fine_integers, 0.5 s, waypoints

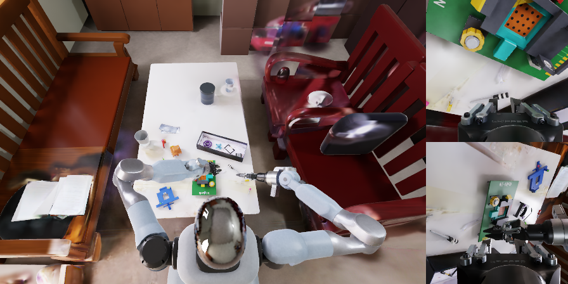R 421 -158 211, 36 71 -61, -21 69 69, 40. L 527 -56 80, 36 -52 -77, 86 50 6, 23. Camera -90 32 1383, 53 -3 -85, -3 -100 2
42112,-15841,21117,-679,24858,10822,4014,52670,-5617,8018,12703,21458,-3764,2324

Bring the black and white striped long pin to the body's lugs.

42112,-15841,21117,-682,24865,10824,4131,53646,-12220,8279,8737,22139,-3155,2198
